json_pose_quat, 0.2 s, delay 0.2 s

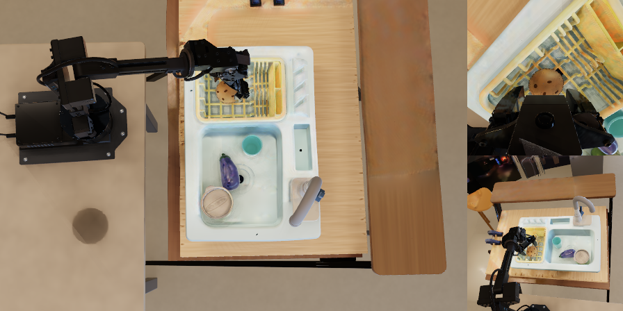R 294 34 68, 1 2 -100, 70 -72 0, 56. Camera 274 -295 1229, 2 16 -99, 100 -8 0
{"arm": {"position": [0.294, 0.034, 0.068], "rotation": [0.005, -0.927, -0.375, -0.007], "gripper": 0.056}}

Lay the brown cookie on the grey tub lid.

{"arm": {"position": [0.292, 0.034, 0.037], "rotation": [0.005, -0.928, -0.372, -0.005]}}
